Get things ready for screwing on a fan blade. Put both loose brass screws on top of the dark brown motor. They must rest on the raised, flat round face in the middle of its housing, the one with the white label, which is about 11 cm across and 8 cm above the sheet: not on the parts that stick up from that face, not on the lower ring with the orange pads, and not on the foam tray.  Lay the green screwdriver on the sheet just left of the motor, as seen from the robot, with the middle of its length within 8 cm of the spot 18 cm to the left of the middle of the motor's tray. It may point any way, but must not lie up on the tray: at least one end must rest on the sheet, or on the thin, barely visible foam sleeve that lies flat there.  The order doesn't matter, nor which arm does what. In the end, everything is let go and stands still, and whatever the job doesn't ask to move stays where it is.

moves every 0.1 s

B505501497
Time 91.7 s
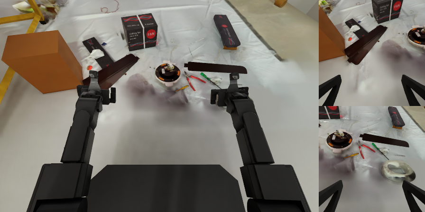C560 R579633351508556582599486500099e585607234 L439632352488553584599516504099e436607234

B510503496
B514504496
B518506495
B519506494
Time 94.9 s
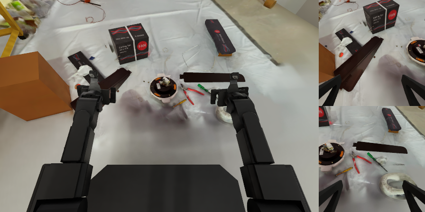C560 R579633351508556582599486500099e585607234 L439632352488553584599516504099e436607234

B519507494
B519506495
B519506495
B519506495
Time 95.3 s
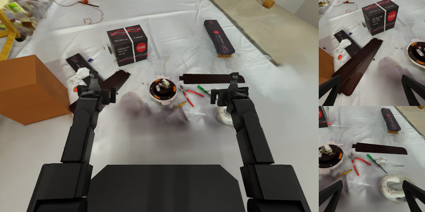C560 R579633351508556582599486500099e585607234 L439632352488553584599516504099e436607234

B519506495
B519506494
B520506494
B520507494
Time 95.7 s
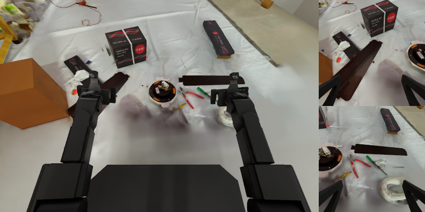C560 R579633351508556582599486500099e585607234 L439632352488553584599516504099e436607234

B520507494
B519507495
B519507495
B519506494
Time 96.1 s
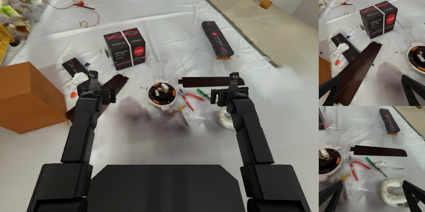C560 R579633351508556582599486500099e585607234 L439632352488553584599516504099e436607234

B519506494
B519506494
B519506494
B519506495
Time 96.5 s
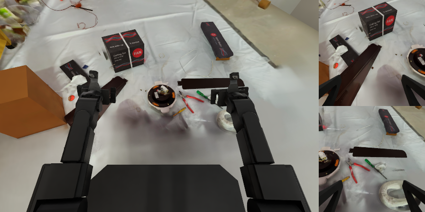C560 R579633351508556582599486500099e585607234 L439632352488553584599516504099e436607234

B519507495
B520507495
B520507494
B520507494
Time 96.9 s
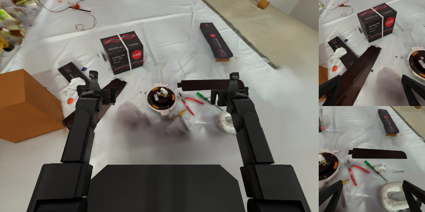C560 R579633351508556582599486500099e585607234 L439632352488553584599516504099e436607234

B519506494
B519506495
B519506495
B519506495
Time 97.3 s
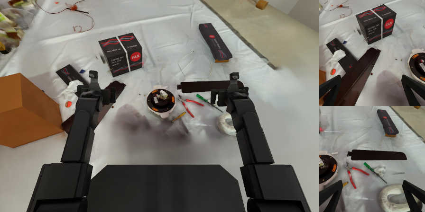C560 R579633351508556582599486500099e585607234 L439632352488553584599516504099e436607234

B519507494
B519507494
B519507494
B519506494
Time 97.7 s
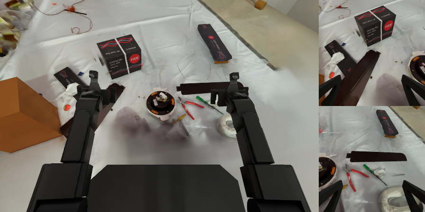C560 R579633351508556582599486500099e585607234 L439632352488553584599516504099e436607234

B519506495
B520506495
B520506495
B520507494
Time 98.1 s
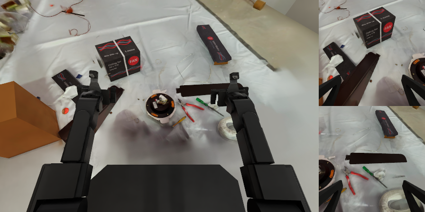C560 R579633351508556582599486500099e585607234 L439632352488553584599516504099e436607234

B519507494
B519507494
B519507494
B519506495
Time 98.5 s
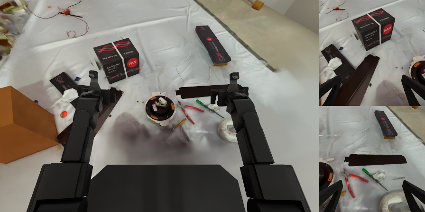C560 R579633351508556582599486500099e585607234 L439632352488553584599516504099e436607234

B519506495
B519506495
B519507495
B519507494
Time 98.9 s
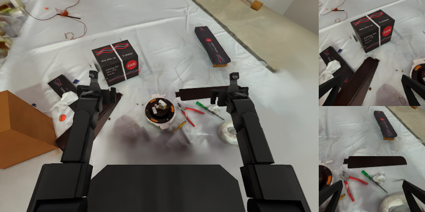C560 R579633351508556582599486500099e585607234 L439632352488553584599516504099e436607234

B519507494
B519506494
B520506494
B519506495
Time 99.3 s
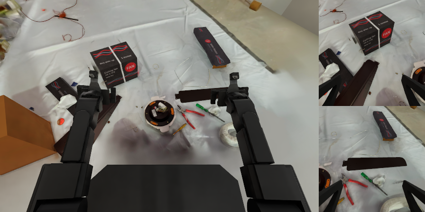C560 R579633351508556582599486500099e585607234 L439632352488553584599516504099e436607234

B519507495
B519507494
B519507494
B519507494
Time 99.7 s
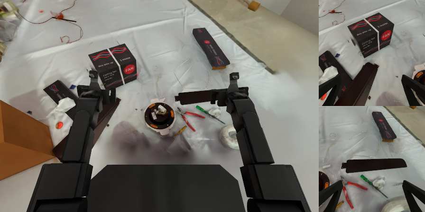C560 R579633351508556582599486500099e585607234 L439632352488553584599516504099e436607234

B520506494
B520506495
B520506495
B519506495
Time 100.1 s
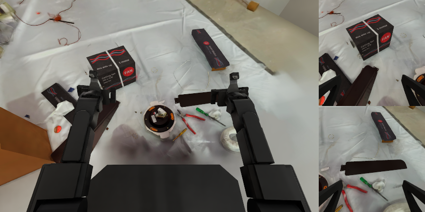C560 R579633351508556582599486500099e585607234 L439632352488553584599516504099e436607234

B519507495
B519507494
B519507494
B519507494
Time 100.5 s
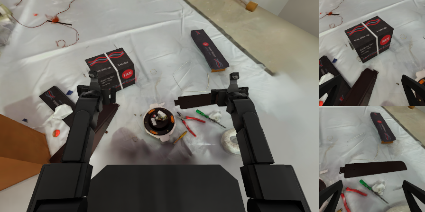C560 R579633351508556582599486500099e585607234 L439632352488553584599516504099e436607234

B519506494
B519506495
B519506495
B519507495
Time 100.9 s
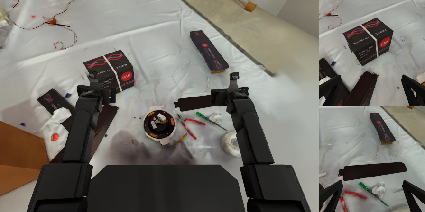C560 R579633351508556582599486500099e585607234 L439632352488553584599516504099e436607234

B519507494
B519507494
B519507494
B519506494
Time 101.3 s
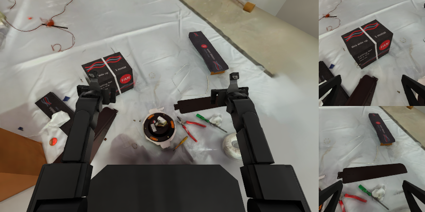C560 R579633351508556582599486500099e585607234 L439632352488553584599516504099e436607234

B519506495
B519506495
B519507495
B519507494
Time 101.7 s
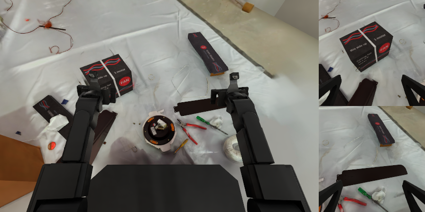C560 R579633351508556582599486500099e585607234 L439632352488553584599516504099e436607234

B519507494
B520507494
B520506494
B520506495
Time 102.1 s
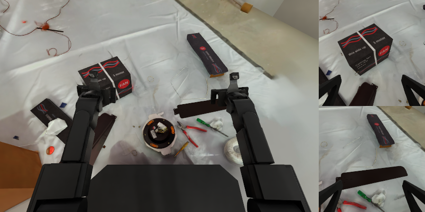C560 R579633351508556582599486500099e585607234 L439632352488553584599516504099e436607234

B519506495
B519506495
B519506494
B519506494
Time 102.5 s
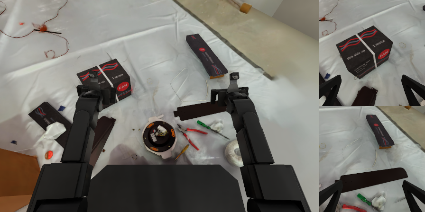C560 R579633351508556582599486500099e585607234 L439632352488553584599516504099e436607234

B519506494
B519506495
B519506495
B519506494
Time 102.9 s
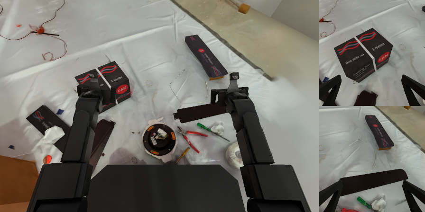C560 R579633351508556582599486500099e585607234 L439632352488553584599516504099e436607234

B515505496
B510504498
B506502499
hold
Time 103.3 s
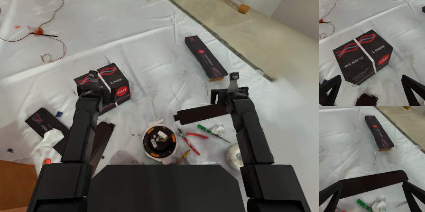C560 R579633351508556582599486500099e585607234 L439632352488553584599516504099e436607234

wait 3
R500507500e500507500 L500507500e500507500
R500514500e500514500 L500514500e500514500
R500521500e500521500 L500521500e500521500
R500527500e500526500 L500526500e500526500
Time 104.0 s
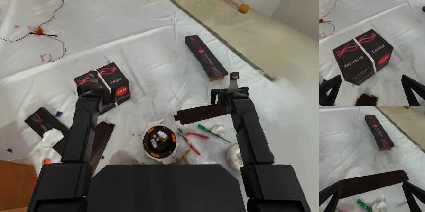C560 R579633351508556582599486500099e585607234 L439632352488553584599516504099e436607234

R500531500e500531500 L500531500e500531500
R500535500e500535500 L500535500e500535500
R500539499e500538500 L499538500e500538500
R501543498e501542500 L499541499e499542500
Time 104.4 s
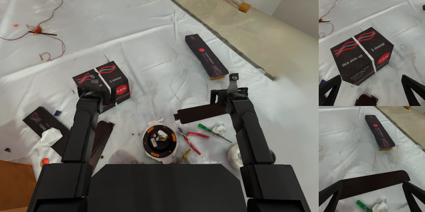C560 R579634351508555583599486500099e585607234 L438634352488553584599516504099e437607234

R500543499e501546500 L499541499e499546500
R500543499e501550500 L500542499e499550500
R499543498e501554500 L501542499e499554500
R499543498e502558500 L502542499e498558500
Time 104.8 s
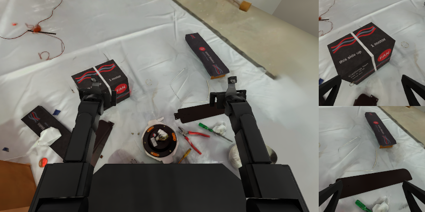C560 R580639351508555583599485500099e584607234 L438638352488553584599517504099e437607234

R499543499e504561500 L502541499e496562500
R498544499e504565500 L501541500e495565500
R498536499e505562500 L501533500e494562500
R498528499e506559500 L502526500e494559500
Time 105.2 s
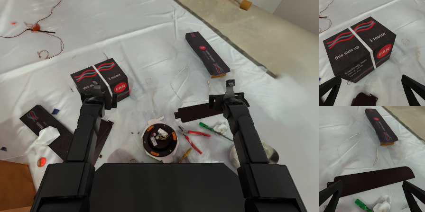C560 R580642350508556582599485500099e584607234 L438642351488554583599517504099e438607234

R498528501e507563500 L502526502e494563500
R498525501e507560500 L502524502e494560500
R498529501e507564500 L502528502e494564500
R498526501e507561500 L502525502e494561500
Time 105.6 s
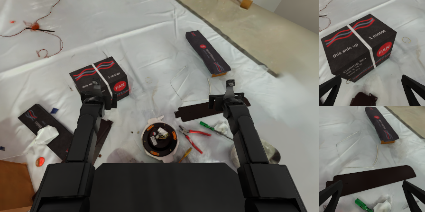C560 R580643350508557582599485500099e584607234 L438642351488554583599517504099e438608234

R498530501e507565500 L502529502e494565500
R498527501e507562500 L502526502e493562500
R498524500e507559500 L502523501e493559500
R498528501e507563500 L502526502e493563500
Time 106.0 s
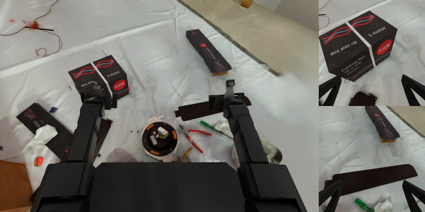C560 R580643350508557582599485500099e584607234 L438642351488554583599517504099e438608234

R498524502e507560500 L502524502e493560500
R498523501e507558500 L502522502e493558500
R498521501e507556500 L502520502e493556500
R498518502e507554500 L502518502e493554500
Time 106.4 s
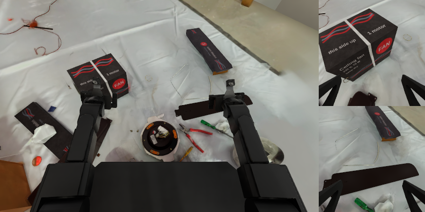C560 R580642350508557582599485500099e584607234 L438641351488554583599517504099e438608234

R498517502e507552500 L502518502e493552500
R498518502e507550500 L501519502e493550500
R499518501e507548500 L500519502e493548500
R499518501e506546500 L501519501e494546500
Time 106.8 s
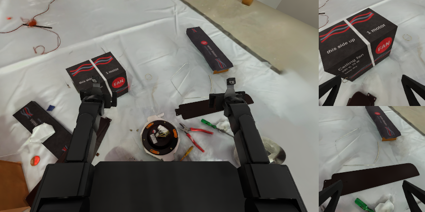C560 R579640350508557582599485500099e584607234 L438639351488554583599516504099e438608234

R498518501e506544500 L501518501e494544500
R498518501e506542500 L501519501e495542500
R498518501e505540500 L501519501e495540500
R498518502e505538501 L501520501e495538500
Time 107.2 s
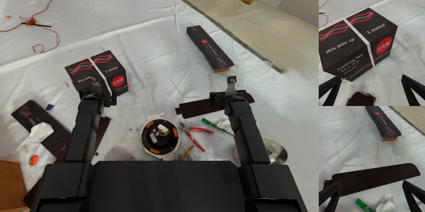C560 R579638350508557582599486500099e584607234 L438637351488554583599516504099e438608234

R499518502e505536501 L501519501e495536500
R500518501e505534500 L500519501e495534500
R500517501e505531500 L499518501e495531500
R501515501e505528500 L499517501e495528500
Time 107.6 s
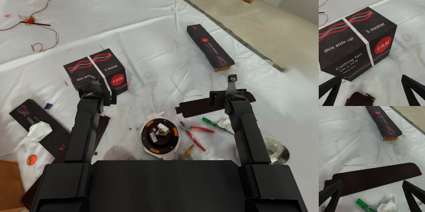C560 R578636350508557582599487500099e584607234 L439635351488554583599515504099e438607234

R501515501e505525500 L498516501e495525500
R502514501e504522500 L499516501e496522500
R501515501e503519501 L499516501e497520500
R501513501e503517501 L499515500e498517500
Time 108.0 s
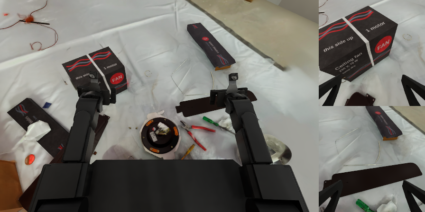C560 R579634351508557582599486500099e584607234 L439633352488554583599516504099e437607234

R501510501e503514501 L500512500e498514500
R501507501e503511500 L500509500e498511500
R501505501 L499506501
R501502501 L499503501
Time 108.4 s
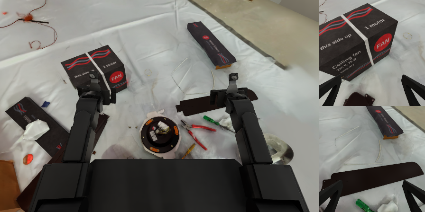C560 R579634351508557582599486500099e584607234 L439633352488554583599516504099e437607234

hold
hold
hold
hold
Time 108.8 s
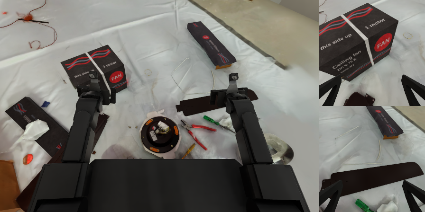C560 R579634351508557582599486500099e585607234 L438633352488554583599516504099e436607234

hold
hold
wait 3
L506505496497507501460
L512509492494514503460
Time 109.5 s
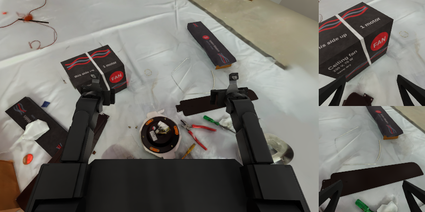C560 R579634351508557582599486500099e585607234 L441634351494556583599516496074e434606234

L510509491493516505460
L511511489493517504465
L513512488493517504480
L512513488492516504495
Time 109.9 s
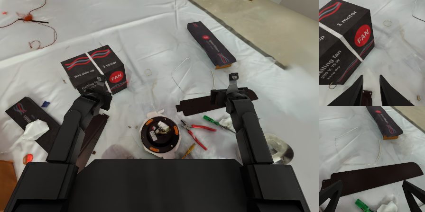C560 R579634351508557582599486500099e585607234 L447637347511564576593520470027e425603235

L513514488492516504500
L512513490493516504500
L511513492493516504500
L510510496493516504500
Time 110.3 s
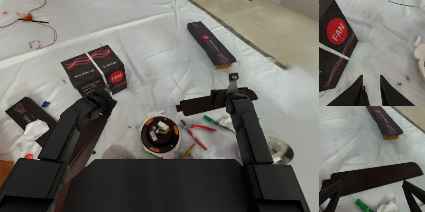C560 R579634351508557582599486500099e585607234 L452642342524572565583520448027e419600236

L511509496493516504500
L510510495493516505500
L511512493493516504500
L510511495493516504500
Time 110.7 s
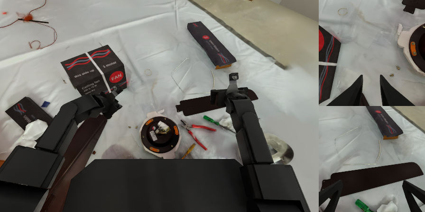C560 R579634351508557582599486500099e585607234 L459646337536580548564516425027e414596244

L510511495493515504500
L510511496493515504500
L511512494493516504500
L510512494493516504500
